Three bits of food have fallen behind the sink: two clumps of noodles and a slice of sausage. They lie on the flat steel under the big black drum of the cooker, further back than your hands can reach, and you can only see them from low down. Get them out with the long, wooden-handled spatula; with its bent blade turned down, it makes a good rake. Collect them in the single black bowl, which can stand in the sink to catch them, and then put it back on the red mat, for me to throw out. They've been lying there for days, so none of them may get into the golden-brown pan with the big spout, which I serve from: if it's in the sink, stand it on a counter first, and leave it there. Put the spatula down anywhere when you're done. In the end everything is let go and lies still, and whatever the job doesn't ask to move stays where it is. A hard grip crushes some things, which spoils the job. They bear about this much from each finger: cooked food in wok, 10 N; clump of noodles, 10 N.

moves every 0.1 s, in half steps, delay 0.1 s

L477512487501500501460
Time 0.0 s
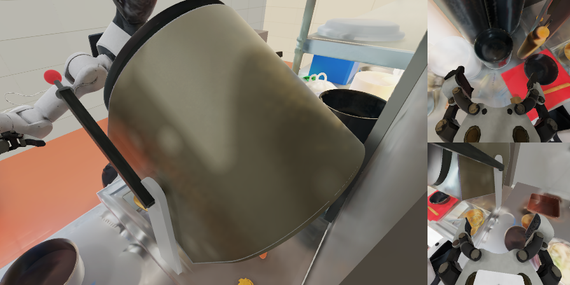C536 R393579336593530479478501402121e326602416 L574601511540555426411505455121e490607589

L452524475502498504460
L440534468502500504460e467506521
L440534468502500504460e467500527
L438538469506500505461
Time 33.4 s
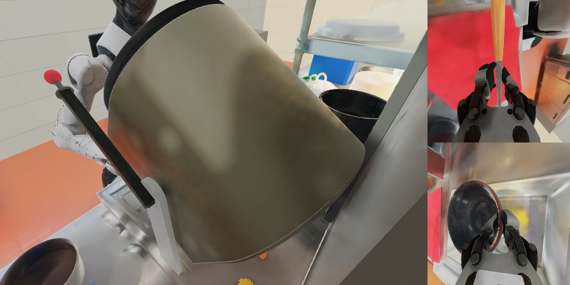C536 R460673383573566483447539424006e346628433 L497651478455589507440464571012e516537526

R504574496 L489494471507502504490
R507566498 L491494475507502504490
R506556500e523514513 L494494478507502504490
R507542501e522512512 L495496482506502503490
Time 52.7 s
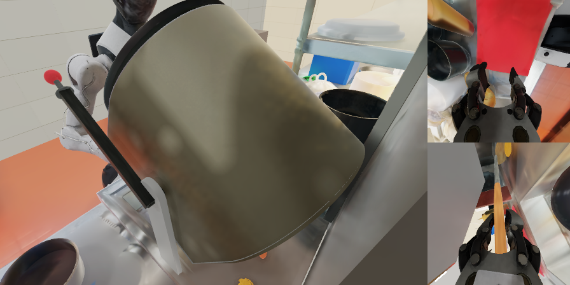C536 R482648401596528493474595517023e348630436 L525616513497588452412521543045e488569610

R426496521e433476536
R427498522
R427498522
R427500522
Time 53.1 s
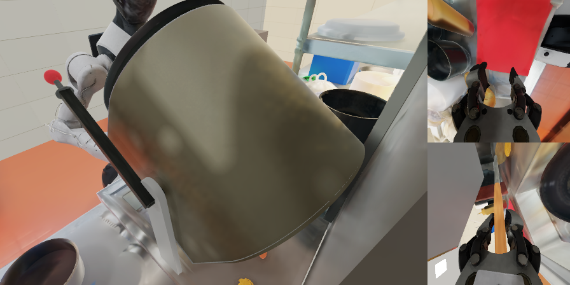C536 R468648405596528493474595517023e335625443 L525616513497588452412521543045e488569610

R426502521
R427504522
R426506524
R426506524
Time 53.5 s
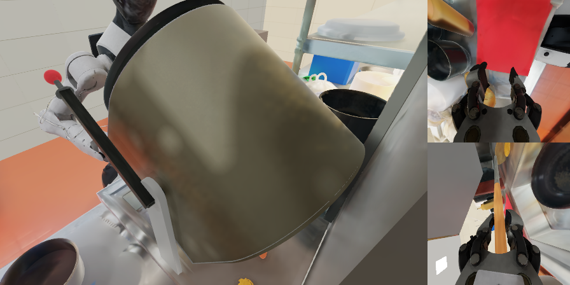C536 R454648409596527493474595517023e324616449 L525616513497588452412521543045e488569610

R426506524500500500490
R429506526
R429508529
R433508536499500499490
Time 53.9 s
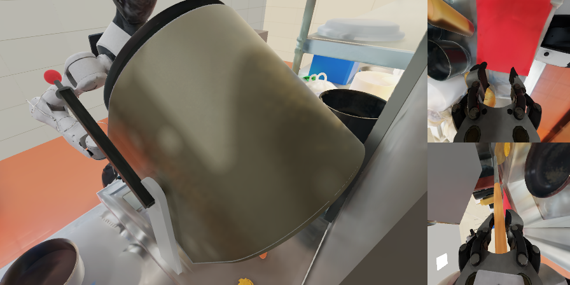C536 R440648414596526493475596516023e315606457 L525616513497588452412521543045e488569610

R438510543
R450488538498502496490
R463464531497502494490
R509460511496508493490
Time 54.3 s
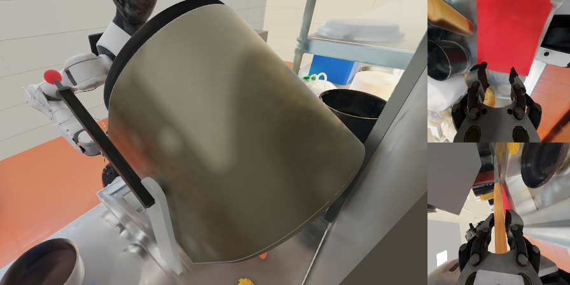C536 R429648421597524492478596515023e310597466 L525616513497588452412521543045e488569610

R550472500493514493490
R572484496494516492490
R578490496495518490490
R578494490495516490490
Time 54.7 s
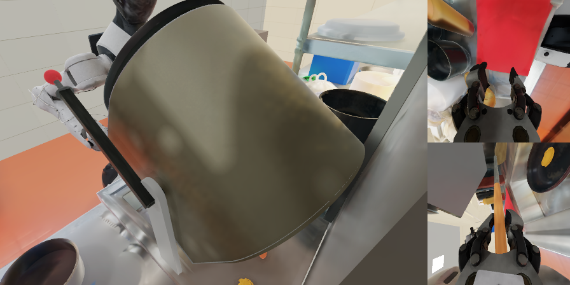C536 R437645421596521481481597513023e314601470 L525616513497588452412521543045e488569610

R577498485498514490490
R573498472497512492490
R570496467496508493490
R565496457496504493490
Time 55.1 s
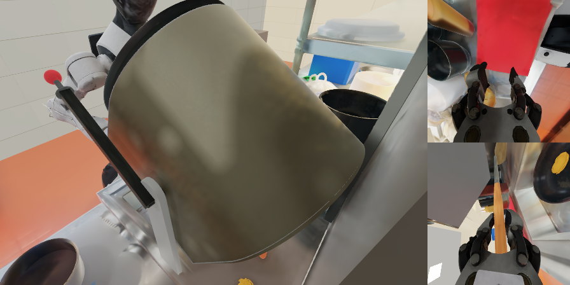C536 R451647418594517472486598513023e323614470 L525616513497588452412521543045e488569610

R562496451496502493490
R559496446497502494490
R558494447497500494490e560546471
R556494446496500496490
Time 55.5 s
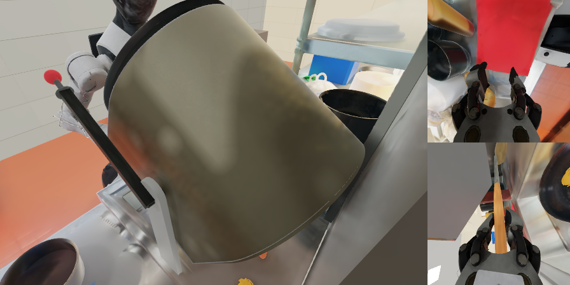C536 R463648409594515471488599512023e334625464 L525616513497588452412521543045e488569610

R556494443496502496490
R556494443496502496490
R558494447
R558492447
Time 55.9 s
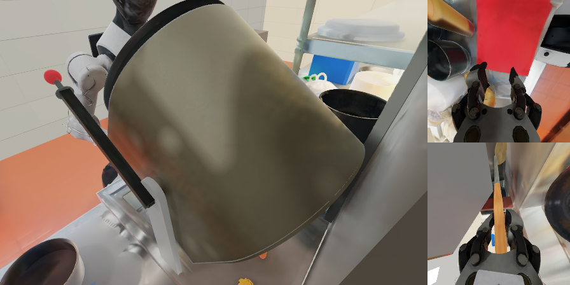C536 R473650399594514470489599510023e346632458 L525616513497588452412521543045e488569610

R556490446497500494490
R556490446
R556492446
R556488446
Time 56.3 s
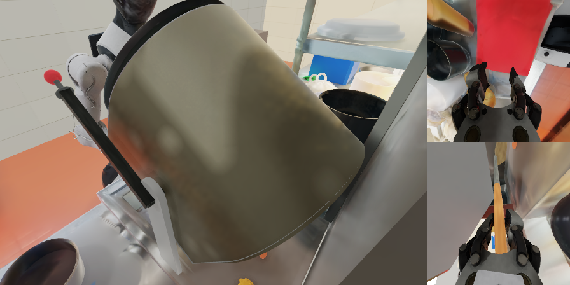C536 R484650388595512470490599510023e357635450 L525616513497588452412521543045e488569610

R556488446
R554488449
R547488456
R537488463
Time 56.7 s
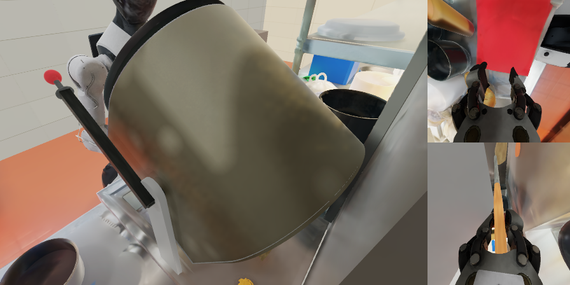C536 R494650379594512470490599510023e368636442 L525616513497588452412521543045e488569610

R529494472503500503490
R522500479507500507490
R518500484506500505490
R514496488503500503490
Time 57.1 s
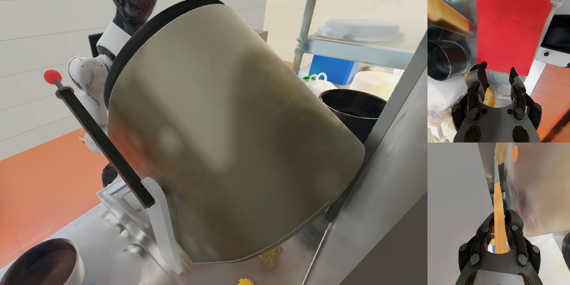C536 R499652374594517470487598513023e374636438 L525616513497588452412521543045e488569610

R512496490504500501490
R512496490506500503490
R511498488504500504490
R511496488503500503490
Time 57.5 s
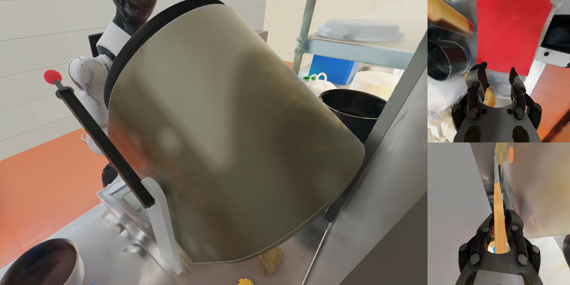C536 R501653372593521471483597517023e377635436 L525616513497588452412521543045e488569610

R511496491503500503490
R507496496
R503498497
hold
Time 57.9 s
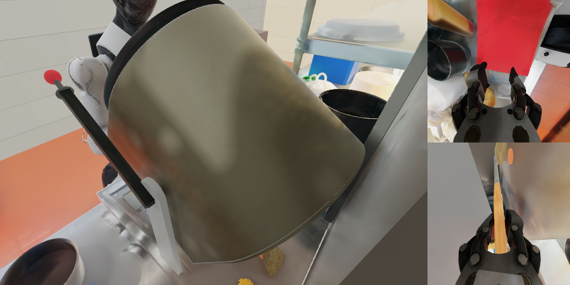C536 R502653370593523471481597518023e379635434 L525616513497588452412521543045e488569610

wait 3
R484484518506498503490
R466468534512496508490
R449472543509498508490
R443482543503500506490
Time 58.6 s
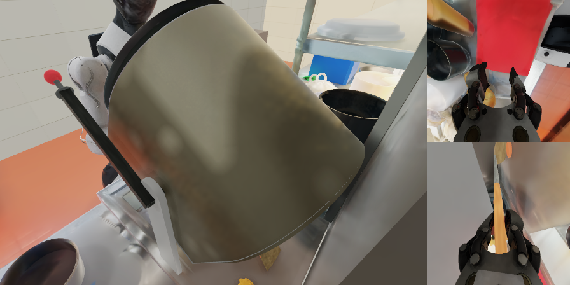C536 R499649375592528474478595523023e375635436 L525616513497588452412521543045e488569610

R442492547
R441494549501498501490
R439494547503498503490
R441492546
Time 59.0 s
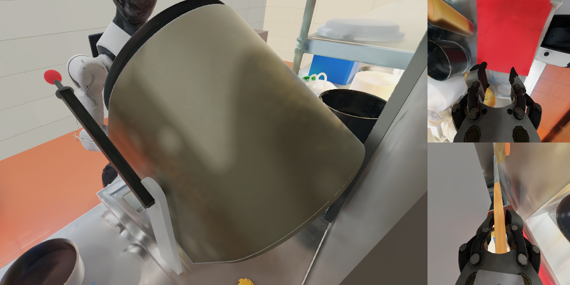C536 R488647385592530476476594525023e364636443 L525616513497588452412521543045e488569610

R442494547
R441496549500500503490
R439496547
R439496547501498501490
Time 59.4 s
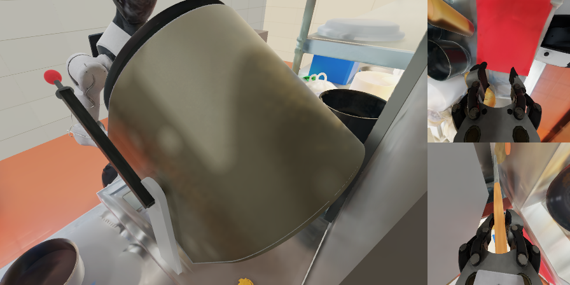C536 R477646394592532476474593525023e352634451 L525616513497588452412521543045e488569610

R439500547
R439500547499498501490
R439502547499496501490
R439502547
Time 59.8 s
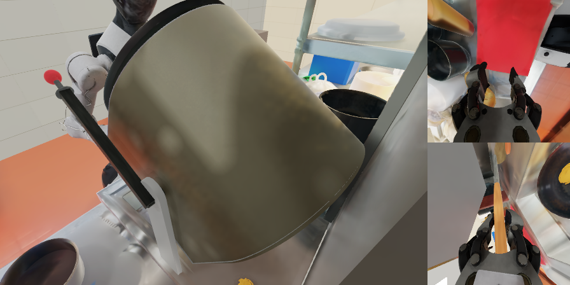C536 R466645404592532478474593525023e340629459 L525616513497588452412521543045e488569610

R441504546e445458553
R439504547500498500490e447452554
R439506547
R439506547499498501490
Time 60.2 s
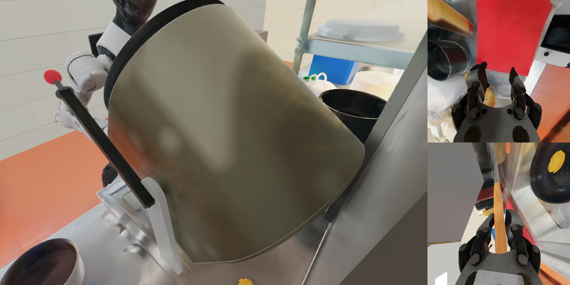C536 R454646413593531479474593524023e329620468 L525616513497588452412521543045e488569610

R439506547499496501490
R439506547
R439508547499498499490
R441508549
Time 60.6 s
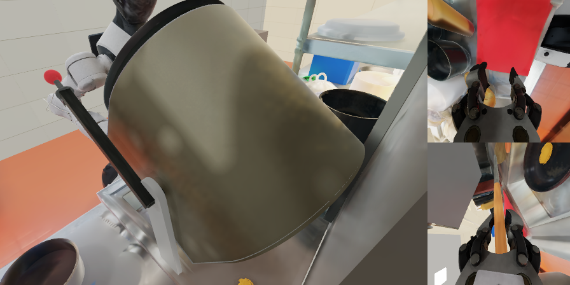C536 R443646422593530481474594523023e320608476 L525616513497588452412521543045e488569610

R445496544497500497490
R450480538496500496490
R489472503494504495490
R526474469493506493490
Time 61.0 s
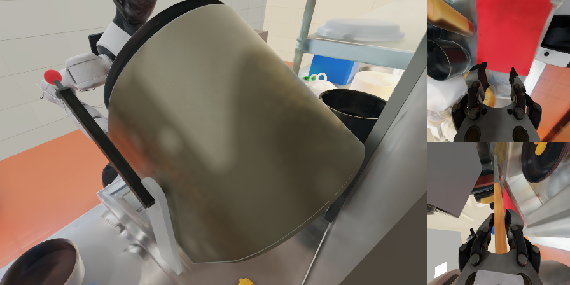C536 R434645430594528480476595521023e315597483 L525616513497588452412521543045e488569610

R551480449493508490490
R556494446493508490490
R555500444493508493490
R555500444493508493490
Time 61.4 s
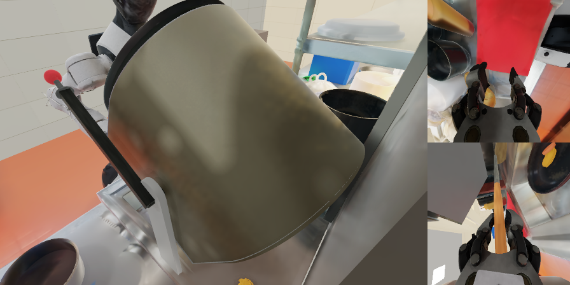C536 R442645421594523474481596519023e320606480 L525616513497588452412521543045e488569610

R556498446494508495490
R556498446496510496490
R558494444494510495490
R556494446496510493490
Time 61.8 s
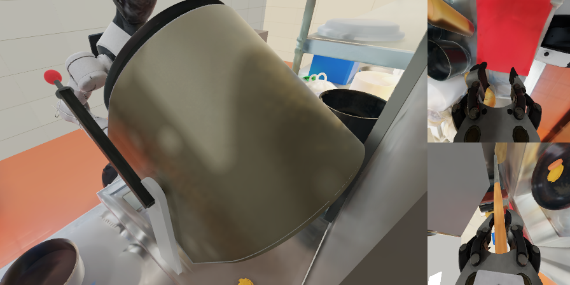C536 R452646410592521468484597517023e330619475 L525616513497588452412521543045e488569610

R556494446497512494490
R556494446497512497490
R558494447496510496490
R556494446496510496490
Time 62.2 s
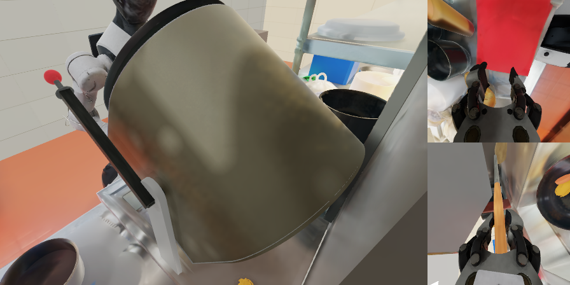C536 R463647400590519460486598517023e341628470 L525616513497588452412521543045e488569610

R555494444497510497490
R555492444496510496490
R552492442496510496490
R550494440498508496490
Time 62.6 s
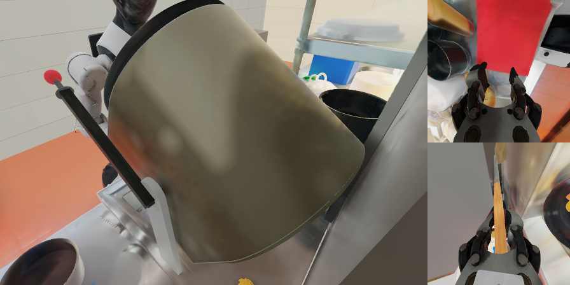C536 R473648389587518454488598516023e353634464 L525616513497588452412521543045e488569610

R546492436498506496490
R542492435497506497490
R537490431497504497490e558510461
R534490428
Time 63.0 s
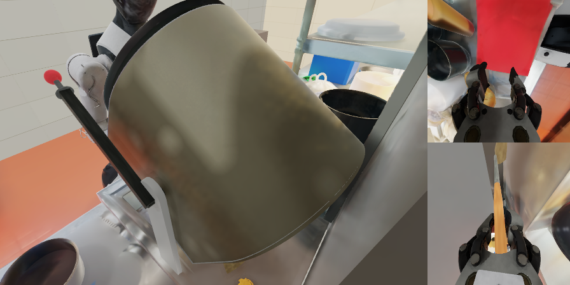C536 R481649378585517451490598516023e364637457 L525616513497588452412521543045e488569610

R532488425
R529488425
R515488451
R513488457
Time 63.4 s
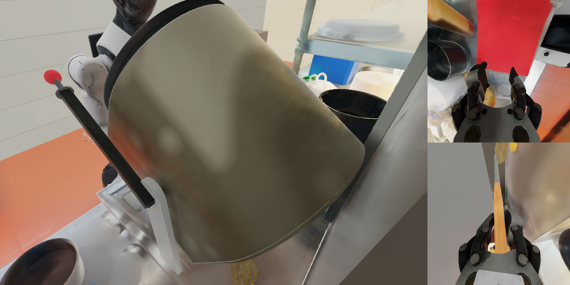C536 R487649365585517451490598516023e373637448 L525616513497588452412521543045e488569610

R516492457
R515490451
R509488467
R509494476503502503490
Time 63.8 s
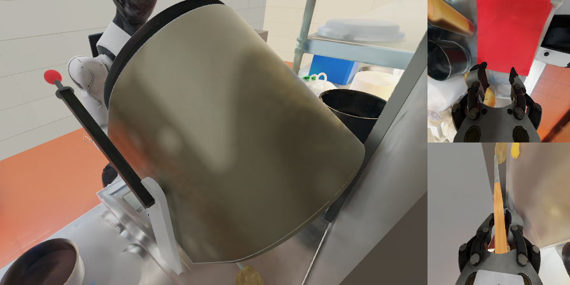C536 R490649358585517451490598516023e378637443 L525616513497588452412521543045e488569610

R512498478507502504490
R512494478507502504490
R508492483
R508492486504500501490
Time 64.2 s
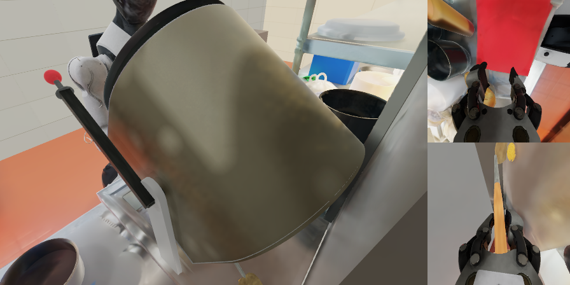C536 R493650355584522451487597522023e381636439 L525616513497588452412521543045e488569610

R508496486506500503490
R508494483506502503490
R508494483506502503490
R504498487
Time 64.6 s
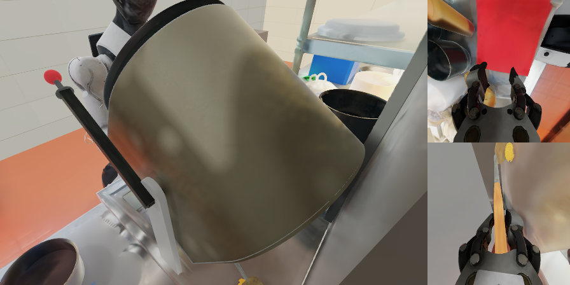C536 R495650353584526452485595526023e383635438 L525616513497588452412521543045e488569610

R501500493
R498502496
R497502497
R497502497
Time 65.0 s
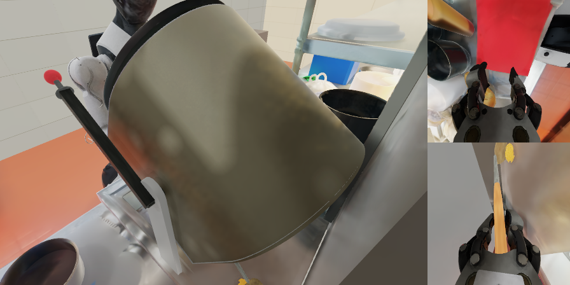C536 R495650352584527452485595526023e384635438 L525616513497588452412521543045e488569610

R497502497
R497502497
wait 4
R498496528501506501490
R498490555503512503490
R487490575504504501490
R476492576504494501490
R461492568504492501490
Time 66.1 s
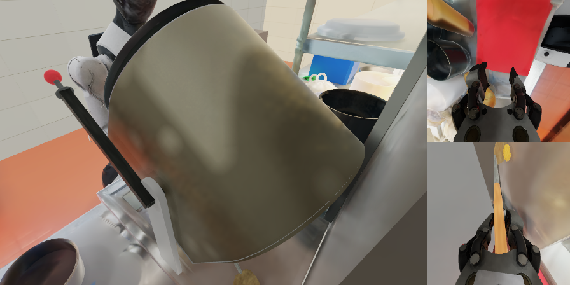C536 R492648361581529449484594529023e382637445 L525616513497588452412521543045e488569610

R460492566503492500490
R458494565501490501490
R458494565501490501490
R458494565501490501490
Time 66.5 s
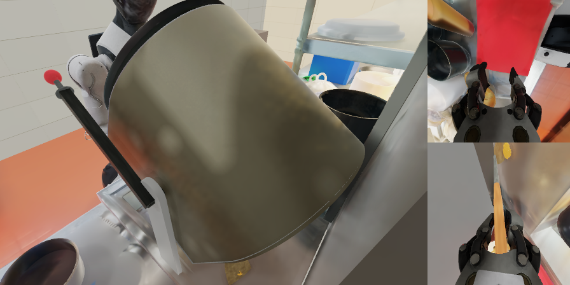C536 R483647375583531454481594530023e370638454 L525616513497588452412521543045e488569610

R457496564503490500490
R457496564503490500490
R454496564501490501490
R452498562501490501490
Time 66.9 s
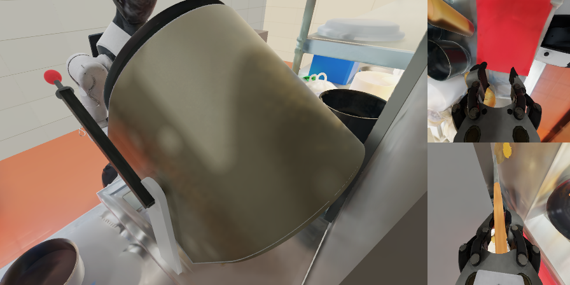C536 R475646385585532459480593530023e361636460 L525616513497588452412521543045e488569610

R452500562500490500490
R452502560500488500490
R451502561500488500490
R450502560500488500490
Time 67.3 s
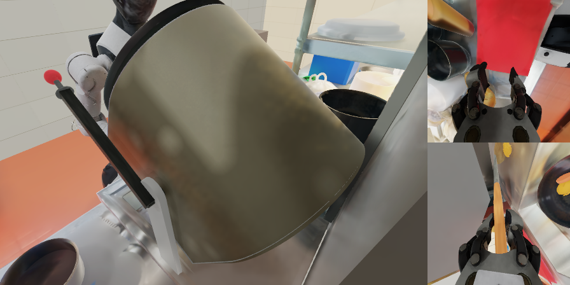C536 R466646396588532465478593529023e348632467 L525616513497588452412521543045e488569610

R451502561500486500490
R450504560500486500490
R448504558500488500490e445454536
R450504560500488500490e447450536
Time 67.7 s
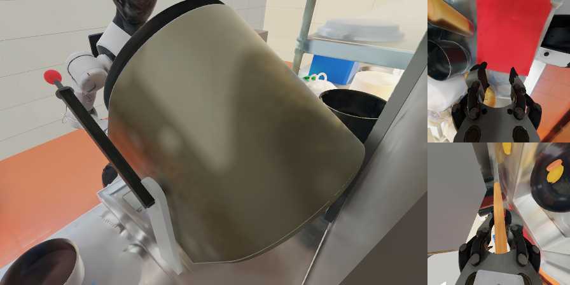C536 R456646407591531472476594526023e336624473 L525616513497588452412521543045e488569610

R450504560500488500490
R450504560500486500490
R448504561500486500490
R448506558500490500490
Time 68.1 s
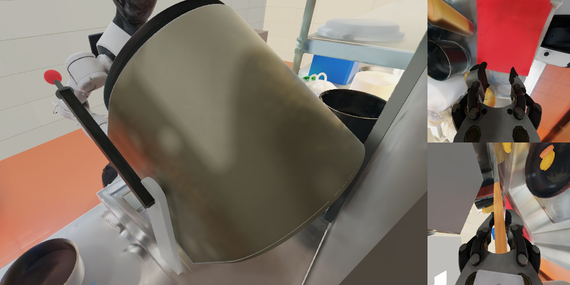C536 R446647418593530479475594523023e326614479 L525616513497588452412521543045e488569610

R447508557
R444508554500498500490
R442506550499498499490
R438498519499498499490
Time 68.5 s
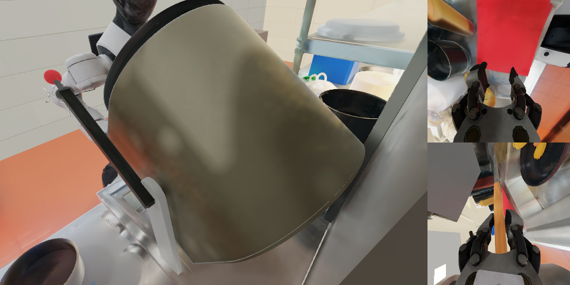C536 R435648428594529481475594521023e319601485 L525616513497588452412521543045e488569610

R437488488498500496490
R437482468496500496490
R440482468496500496490
R441482464494500497490
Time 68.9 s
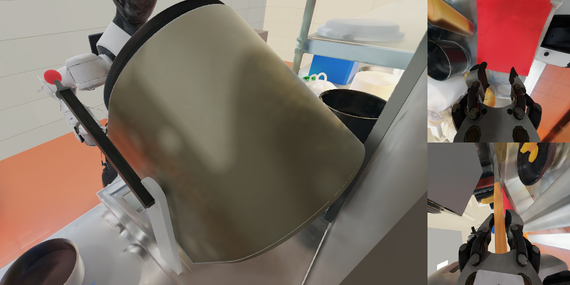C536 R423646425594527481477595521023e315591487 L525616513497588452412521543045e488569610

R442484462494498497490
R444488461493498496490
R443492458491500495490e501504501
R445498457491502495490e506514500
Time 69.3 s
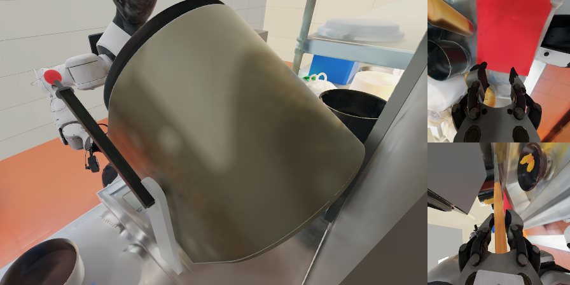C536 R410644418595524480480596518023e313587486 L525616513497588452412521543045e488569610

R447500451490504493490
R450506451488502492490
R453510451486502492490
R454516449486502492490
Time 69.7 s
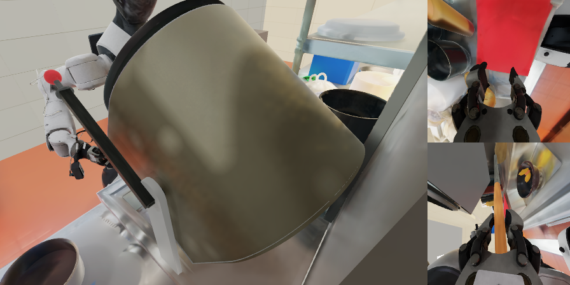C536 R399646409595518477484598512023e313590484 L525616513497588452412521543045e488569610

R456516450486502492490
R456518448487504493490
R457518449488504492490
R457518449486502492490
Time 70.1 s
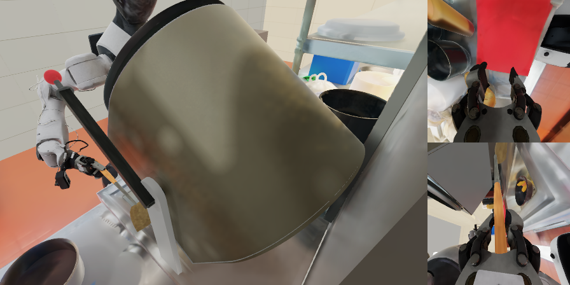C536 R389650399595512473489599504023e313596478 L525616513497588452412521543045e488569610

R459518448486502492490
R457516446486504492490
R457516446486504492490
R460524449486502492490
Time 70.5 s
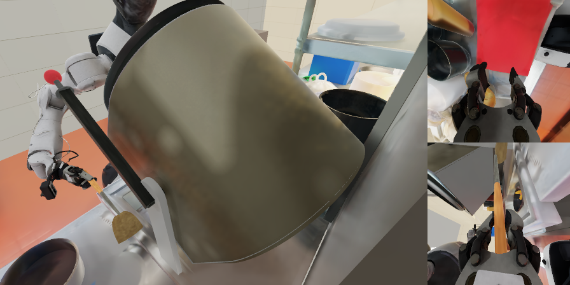C536 R379654389595504469494600495023e315603471 L525616513497588452412521543045e488569610

R463532452487502493490e525550450
R478544465491502495490e530548457
R491544478496502496490
R501538487
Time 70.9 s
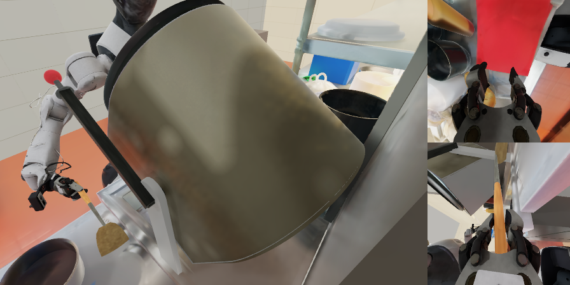C536 R372662382595499467497599489023e319611463 L525616513497588452412521543045e488569610

R504518493
R505514494
R506516497
R507518498
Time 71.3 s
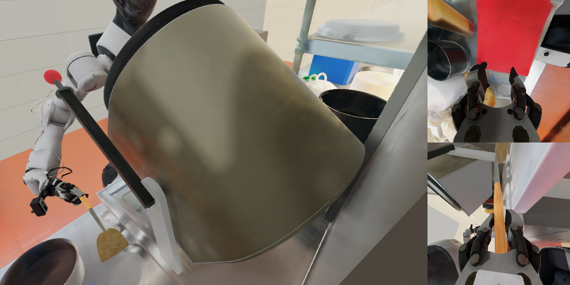C536 R371668381594499467497599489023e322615459 L525616513497588452412521543045e488569610

R507514498
R507512498
R506510497
R506510497
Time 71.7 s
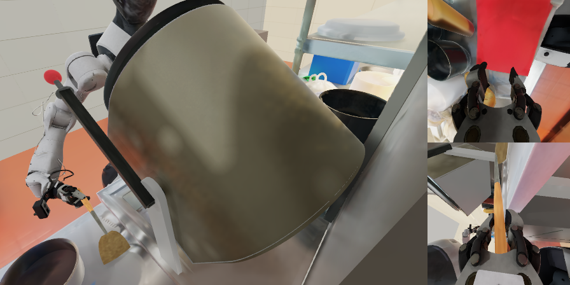C536 R372671381594499467497599489023e324617457 L525616513497588452412521543045e488569610

R507510498
R507504498
R506500500
R504498501
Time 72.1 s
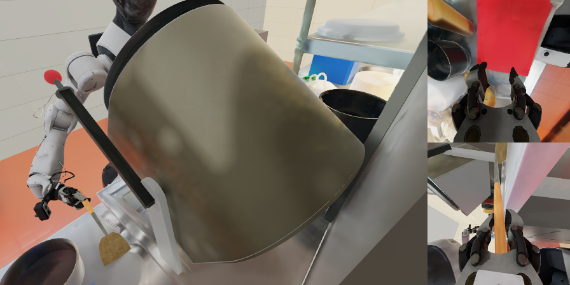C536 R372673380594498467498599489023e325618456 L525616513497588452412521543045e488569610

R504498501
R504498501
R504498501
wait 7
R500506500497500500540
R500510500497500500540
